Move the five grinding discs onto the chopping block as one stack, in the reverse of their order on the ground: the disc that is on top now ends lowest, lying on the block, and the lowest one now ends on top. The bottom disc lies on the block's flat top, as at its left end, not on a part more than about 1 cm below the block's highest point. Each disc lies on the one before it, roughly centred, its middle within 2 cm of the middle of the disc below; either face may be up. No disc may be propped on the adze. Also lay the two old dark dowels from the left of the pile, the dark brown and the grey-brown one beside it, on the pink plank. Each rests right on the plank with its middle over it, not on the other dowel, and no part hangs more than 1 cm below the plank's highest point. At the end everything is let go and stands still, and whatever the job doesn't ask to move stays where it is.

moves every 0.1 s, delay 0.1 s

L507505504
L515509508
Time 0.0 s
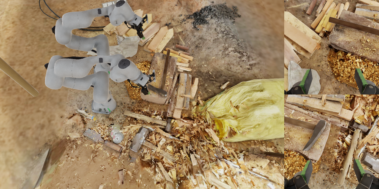C563 R514790410544590503509499400087e365741414 L507784534549587502510496401088e359742505

L526516514500501501500
L536522519501502502500
L546529524502504505500
L553533527502506506500
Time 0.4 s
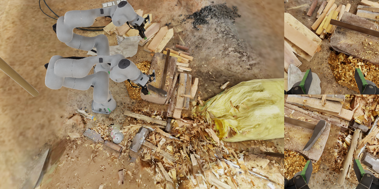C563 R514790410544590503509499400087e365741414 L512788537549587502510496401088e365737507

L562535531503507508500
L570537535503508509500
L576539539504509511491
L581542541505509511491
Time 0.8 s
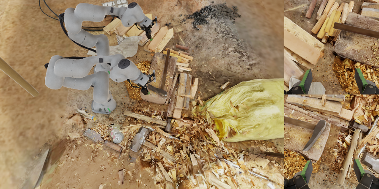C563 R514790410544590503509499400087e365741414 L526799544544590500504498400087e384724513

L584543542505509511485
L585544541504509510493
L585544541504509510487
L585544541504509509494
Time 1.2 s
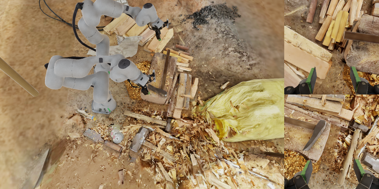C563 R514790410544590503509499400087e365741414 L546812555534594500496501400072e417716519

L584543542504509509488
L583543541504509509494
L581543540503509510488
L581543540503509510495
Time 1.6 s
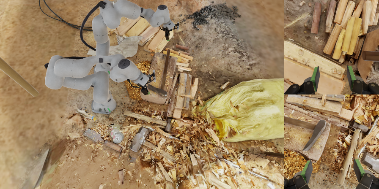C563 R514790410544590503509499400087e365741414 L568825566526596501488505401059e449721521

L578547540502509510495
L576551538502509509500
L568554532501509508500
L561555527501509507500
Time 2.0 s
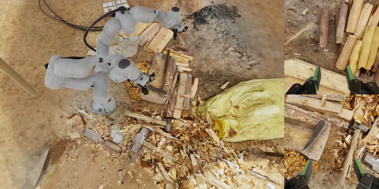C563 R514790410544590503509499400087e365741414 L587839576516599504480507402054e474737524

L551552520500508506500
L543548516500506505500
L534540512500505502500
L527534510500503501500
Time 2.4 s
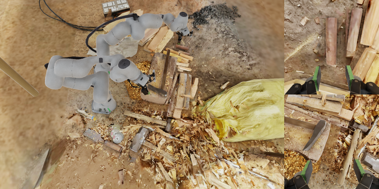C563 R514790410544590503509499400087e365741414 L600856582510599504473507404054e489757530

L519523507
L514513504
L511505503
L508501501
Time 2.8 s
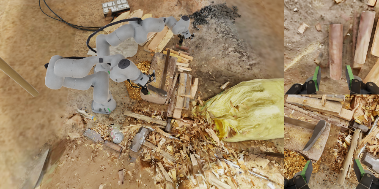C563 R514790410544590503509499400087e365741414 L604865584509599506472508404054e493767532

L507499501
L505500500
L505500500
L504500500
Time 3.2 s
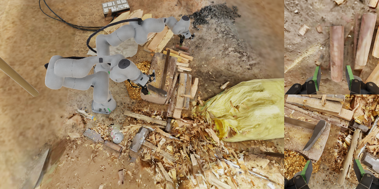C563 R514790410544590503509499400087e365741414 L605866584509599506472508404054e494769532

L504500500
L504499500
L504499500
L505499500
L504499500
L503500500
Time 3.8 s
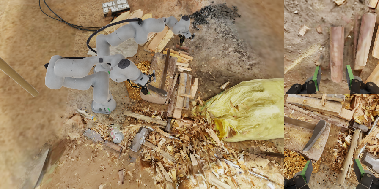C563 R514790410544590503509499400087e365741414 L605866584509599505471507404054e494770533

L502500500
hold
hold
hold
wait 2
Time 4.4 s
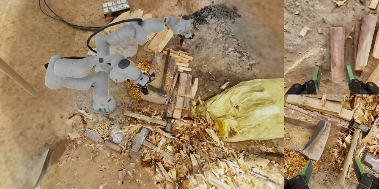C563 R514790410544590503509499400087e365741414 L606866584509599505472507404054e494770533

hold
hold
hold
hold
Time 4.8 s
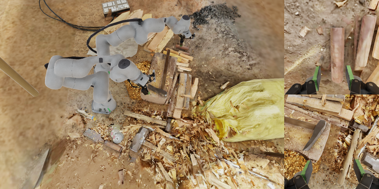C563 R514790410544590503509499400087e365741414 L606866584509599504471507404054e494771533

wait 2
L500506497
L500511494
L500517494
L501520495
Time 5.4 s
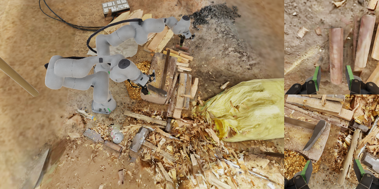C563 R514790410544590503509499400087e365741414 L606867583509600503471506405054e494771533

L501517497
L503515499
L503512500
L503510500
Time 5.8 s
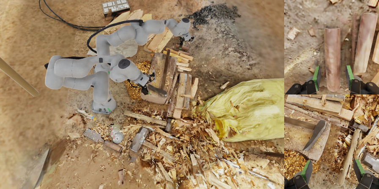C563 R514790410544590503509499400087e365741414 L605873582508600503470505405054e495774533

L503507501
L504508501
L504508501
L504507501
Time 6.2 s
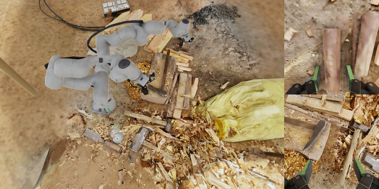C563 R514790410544590503509499400087e365741414 L605875582508600503470505405054e495775533

L504506501
L504505501
L504503502
L504502502
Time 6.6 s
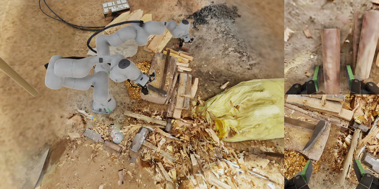C563 R514790410544590503509499400087e365741414 L605877582507600503470505405054e496776533

L504501502
L504500502
L504500502
L503501501
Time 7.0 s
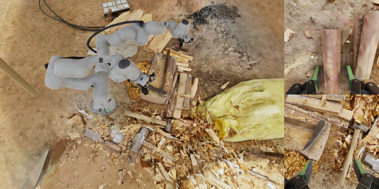C563 R514790410544590503509499400087e365741414 L606877582508600503470505405054e496776533

L502501501
L502501501
L502501501
L502501501
L502501501
L502501501
hold
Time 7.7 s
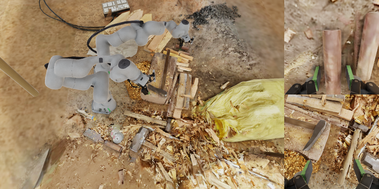C563 R514790410544590503509499400087e365741414 L606877582509600503470506405054e496776533

hold
hold
hold
hold
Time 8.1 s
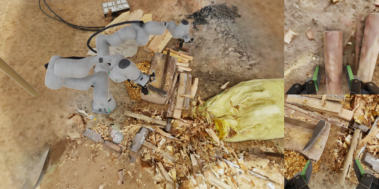C563 R514790410544590503509499400087e365741414 L606877582509599504470507405054e496776533

L499500499499500500464
L499500499499500500464
L499499499499500500465
L499499500500500500482
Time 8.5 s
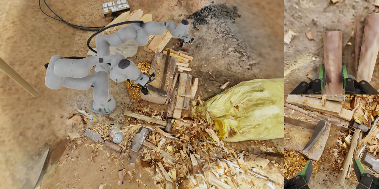C563 R514790410544590503509499400087e365741414 L607877582510599504471506405035e496776533

L499499500500500500485
L499499500500500500485
L499499500500500500485
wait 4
L498497500
L498494500
L497487500
L497480500
L496472500
L495467499
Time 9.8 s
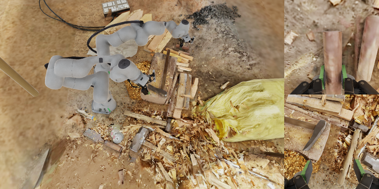C563 R514790410544590503509499400087e365741414 L607876582511599504471507405034e496775533

L492466498
L488468498
L487474498499500503490
L486479498500500504490
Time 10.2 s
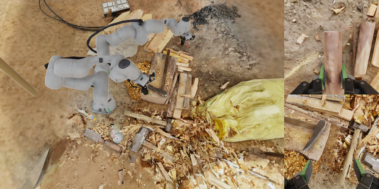C563 R514790410544590503509499400087e365741414 L609868582513599504471507405034e495772533

L486484498500500504490
L487487499500500504490
L487490499500500504490
L488491499500500504490
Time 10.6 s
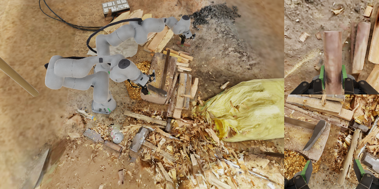C563 R514790410544590503509499400087e365741414 L608864582513599503471507404034e494770533

L488492499501500504490
L488492500501500503490
L488492500501500503490
L489492500501500503490
L489492500501500503490
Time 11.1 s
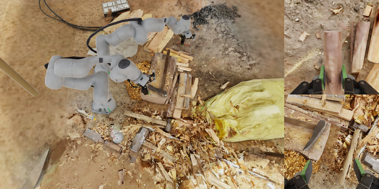C563 R514790410544590503509499400087e365741414 L608864582512599503471506404034e494769533

L490493500501500503490
L490493500501500503490
L490493500501500503490
L490493500501500503490
L490493500501500503490
L490493500501500503490
L492494499
L495497499
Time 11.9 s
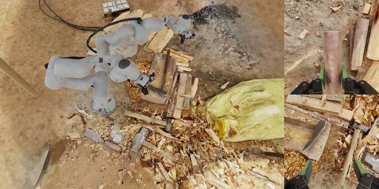C563 R514790410544590503509499400087e365741414 L607863582511599503471506404034e493768533

L497499499
L497501500
L498501500
hold
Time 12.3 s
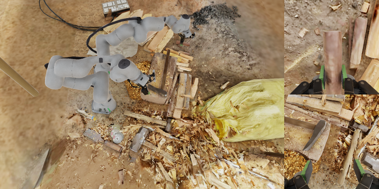C563 R514790410544590503509499400087e365741414 L606862582511599503471506404034e493766533

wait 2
L497490500
L495481499
L491467498
L487458497
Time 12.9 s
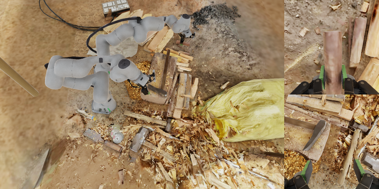C563 R514790410544590503509499400087e365741414 L605860581510599503471506404034e492765532

L477450496501491501490
L469446495501482501490
L456450495501475501490
L446456495501472501490
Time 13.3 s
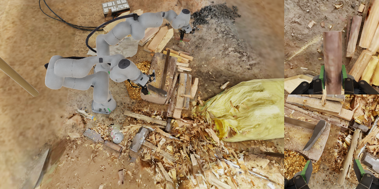C563 R514790410544590503509499400087e365741414 L601845581510599506482507402034e487754529

L435469496501470502490
L429479497501470501490
L427489497501470500490
L428495498502470499490
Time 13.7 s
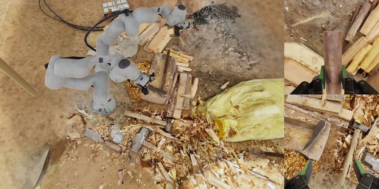C563 R514790410544590503509499400087e365741414 L583834582504599510513509401034e476739524

L430497498502470498490
L432497498503470498490
L434496499503470497490
L435495499503470497490
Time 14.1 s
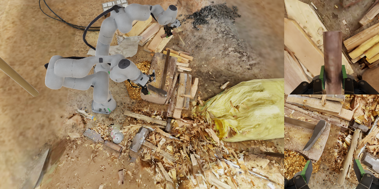C563 R514790410544590503509499400087e365741414 L560834583498599513544512411034e463728521

L438501500503471497490
L440506500503471496490
L453518501503473496490
L464526501503475496490
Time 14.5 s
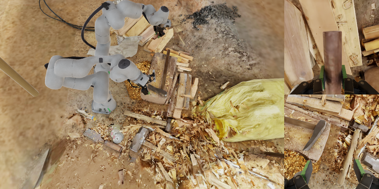C563 R514790410544590503509499400087e365741414 L538837583492599514570516430034e450721521

L482530502503480496490
L496530504503485497490
L506521506503492497490
L512515509503496497490
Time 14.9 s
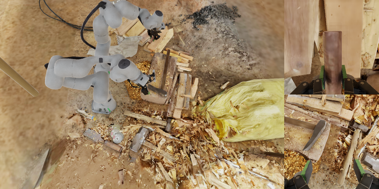C563 R514790410544590503509499400087e365741414 L528847581490599512583515446034e447720522

L516510511503498497490
L517507511503498497490
L517504511502498497490
L517503510502499497490
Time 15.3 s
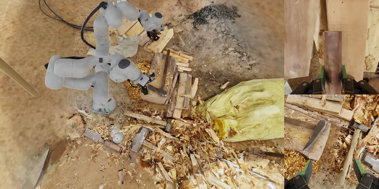C563 R514790410544590503509499400087e365741414 L527850581489599513584516448034e448720522

L517503510502499497490
L517502510502499497490
L517502510502499497490
L517502510502499497490
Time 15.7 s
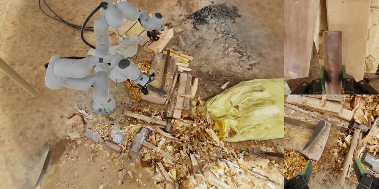C563 R514790410544590503509499400087e365741414 L527850581490599513584516448034e448721521

L517502510502499497490
L517502510502499497490
L517501509501499497490
L517501509501499497490
L515501509
L514500509
L514499509
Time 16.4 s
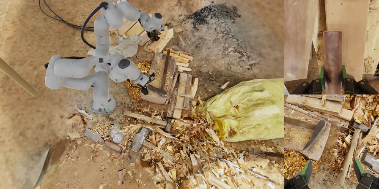C563 R514790410544590503509499400087e365741414 L528851581491599513584515448034e449721521

L513499509
L514499509
L512499509
L510499508
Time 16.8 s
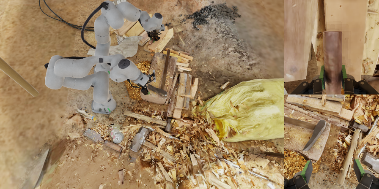C563 R514790410544590503509499400087e365741414 L529851582491599514585514449034e450721521

L509499507
L509499507
L509499507
L509499507
L509499507
L509499507
L508499506
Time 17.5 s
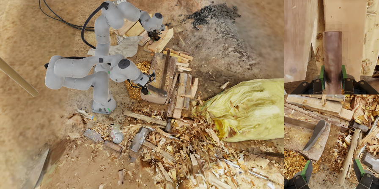C563 R514790410544590503509499400087e365741414 L530851582492599514585514449034e450721521

L505500505
L502500503
hold
hold
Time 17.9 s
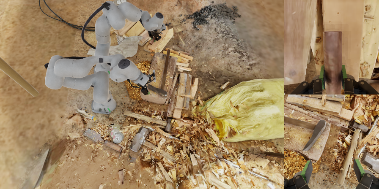C563 R514790410544590503509499400087e365741414 L531851583492599515585515449034e452722521

hold
hold
hold
hold
hold
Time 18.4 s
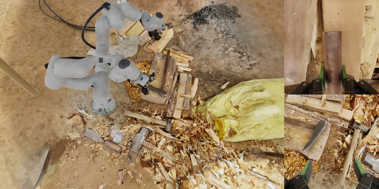C563 R514790410544590503509499400087e365741414 L531851584492599515585515449034e452722521

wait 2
L499502500
L498505501
L498506501
L497508501
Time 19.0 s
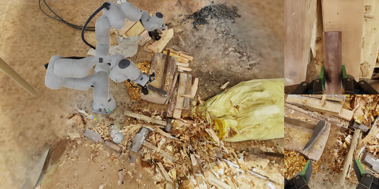C563 R514790410544590503509499400087e365741414 L531851584492599514585514449034e452722521

L498508501
L498508500
L498507500501500501519
L498505499501500500519
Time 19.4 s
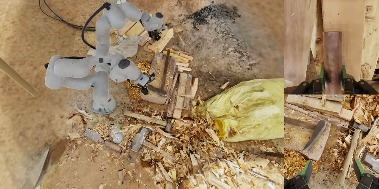C563 R514790410544590503509499400087e365741414 L531852584492599514585514449034e453722521

L498504500501500500519
L498504500501500500509
L497504499
L497504499
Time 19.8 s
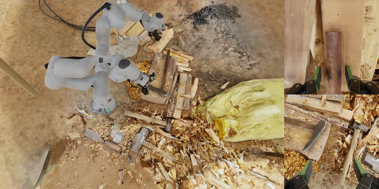C563 R514790410544590503509499400087e365741414 L532852584492599514585514449052e453723521

L497504499
L497504499
L497504499
L496504499
L497504499
L497495499
L498486499
L500474499
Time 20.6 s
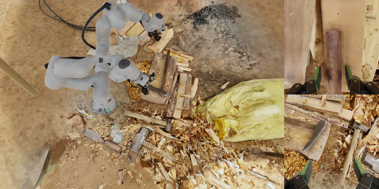C563 R514790410544590503509499400087e365741414 L531853584492599514585514448052e453723521

L502461498
L513452494498506500500
L522448490497511499500
L535457487495520499500
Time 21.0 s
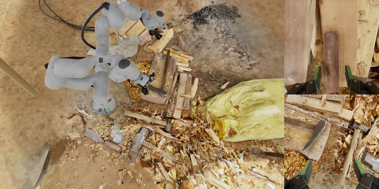C563 R514790410544590503509499400087e365741414 L534846584494599515583513446052e451722521

L544469484493525498500
L550484482492528498500
L553496484492529498500
L555504488493530499495
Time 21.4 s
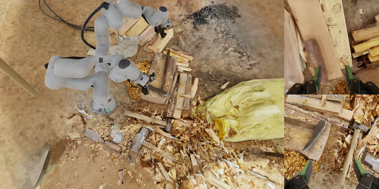C563 R514790410544590503509499400087e365741414 L548836579502600509567505426052e451722521

L557509490493530500495
L559509491493530500493
L561508490493530499500
L561508490492530499495
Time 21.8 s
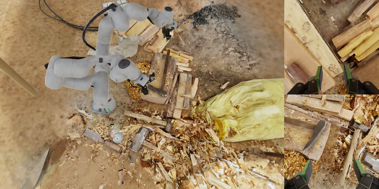C563 R514790410544590503509499400087e365741414 L563839574507600501540498409046e462727522

L561508490492530499500
L559513491492530498495
L559518492492530498500
L554528495492530498500
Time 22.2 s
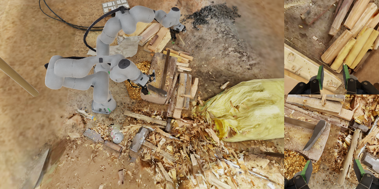C563 R514790410544590503509499400087e365741414 L580842570508599491510490401041e474737525

L551535497491531498500
L543541500491530497500
L538543502492529497500
L530539503494521498500
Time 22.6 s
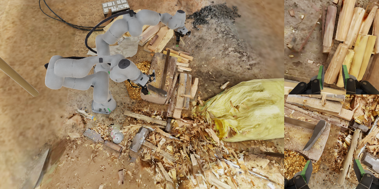C563 R514790410544590503509499400087e365741414 L592854568507598481479483404040e484751532

L524534502496513499500
L518521500497507500500
L513511498498504500500
L509502497498502500500
